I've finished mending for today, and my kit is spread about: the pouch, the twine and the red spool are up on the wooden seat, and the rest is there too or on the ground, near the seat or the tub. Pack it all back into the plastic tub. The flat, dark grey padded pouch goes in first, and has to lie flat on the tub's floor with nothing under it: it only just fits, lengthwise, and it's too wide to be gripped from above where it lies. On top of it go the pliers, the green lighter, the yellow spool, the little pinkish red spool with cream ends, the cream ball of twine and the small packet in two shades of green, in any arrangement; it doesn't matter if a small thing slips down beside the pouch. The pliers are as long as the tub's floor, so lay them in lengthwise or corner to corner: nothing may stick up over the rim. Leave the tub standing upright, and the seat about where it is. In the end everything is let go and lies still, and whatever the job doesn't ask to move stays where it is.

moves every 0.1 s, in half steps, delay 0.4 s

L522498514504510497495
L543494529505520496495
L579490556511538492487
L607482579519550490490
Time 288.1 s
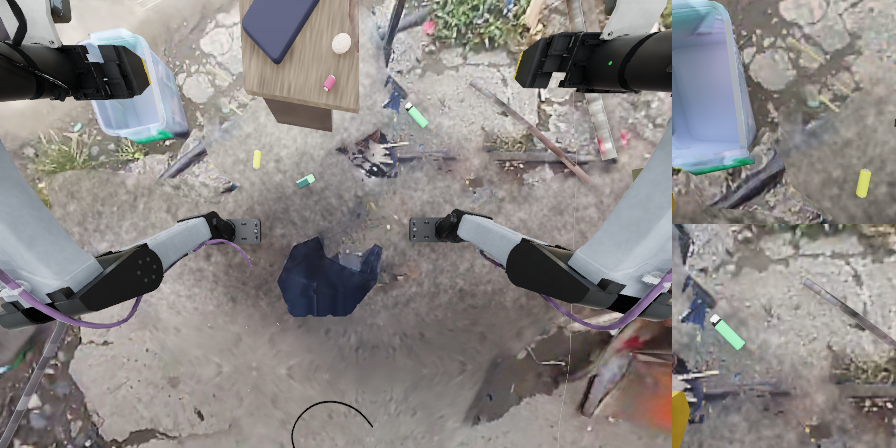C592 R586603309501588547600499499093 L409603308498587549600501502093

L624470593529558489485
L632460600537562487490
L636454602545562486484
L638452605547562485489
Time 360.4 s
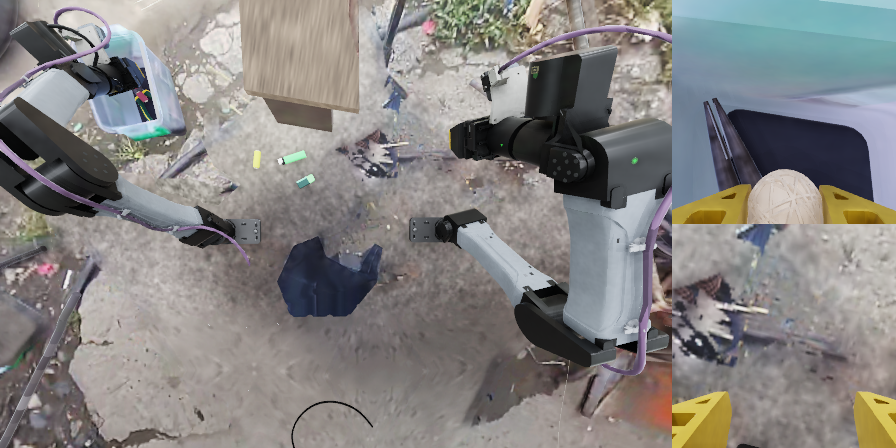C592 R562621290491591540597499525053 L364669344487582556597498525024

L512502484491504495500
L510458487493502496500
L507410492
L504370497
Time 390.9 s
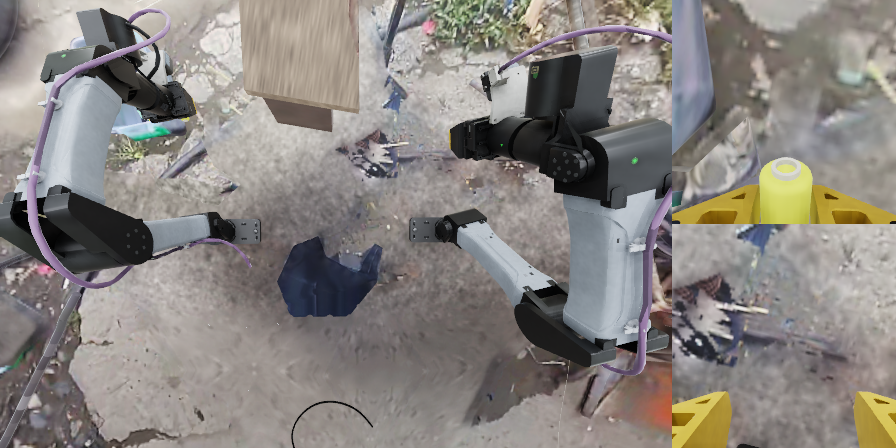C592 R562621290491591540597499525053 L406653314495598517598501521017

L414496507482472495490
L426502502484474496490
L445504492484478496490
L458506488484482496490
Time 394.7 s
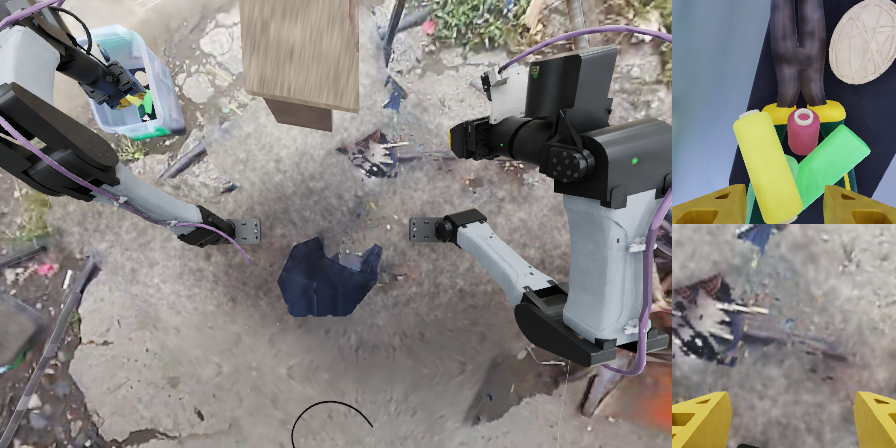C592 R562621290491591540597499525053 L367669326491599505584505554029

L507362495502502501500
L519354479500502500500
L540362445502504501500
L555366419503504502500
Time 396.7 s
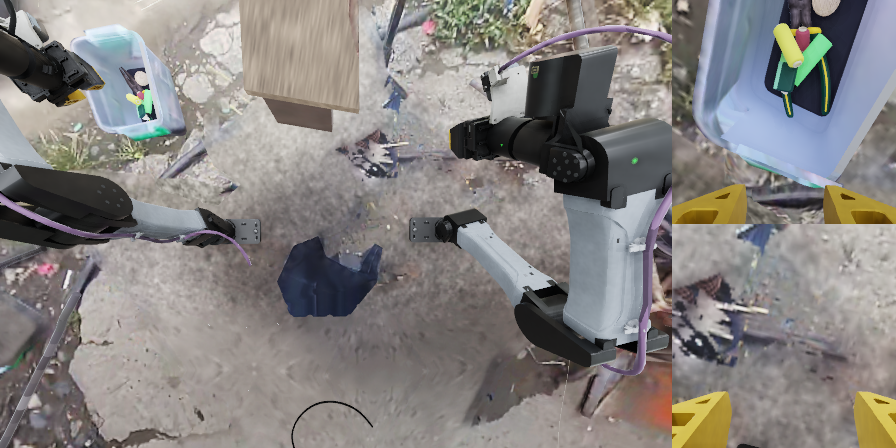C592 R562621290491591540597499525053 L375630313485598515585505553029

L500502504
L498504503
L498502503
L498502503
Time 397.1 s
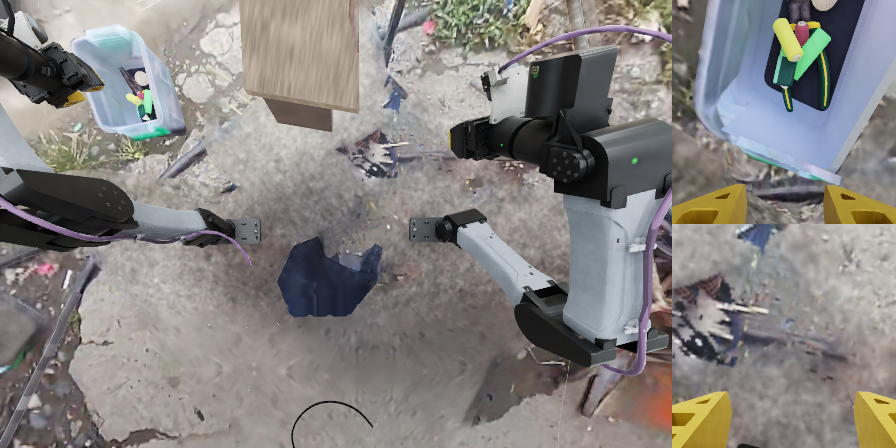C592 R562621290491591540597499525053 L375629312486598515585504553029

L498502503
L498502503
L498502503
L498502503
L498502503
L498502503
L498502503
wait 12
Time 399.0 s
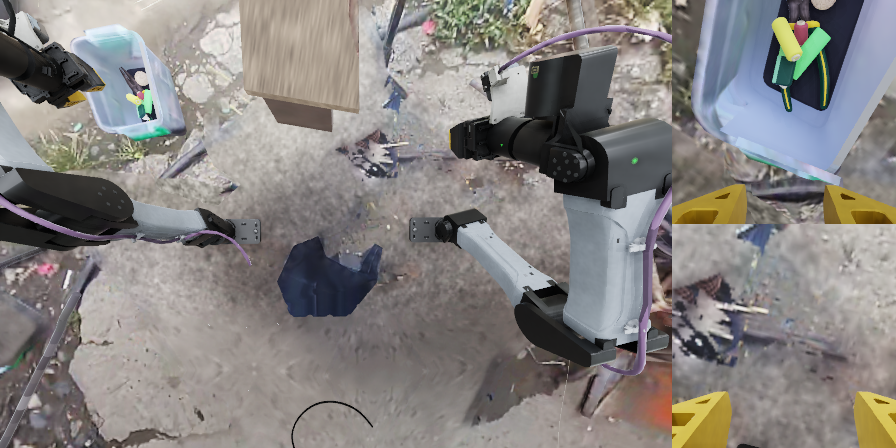C592 R562621290491591540597499525053 L375630312486598515585504553029

done
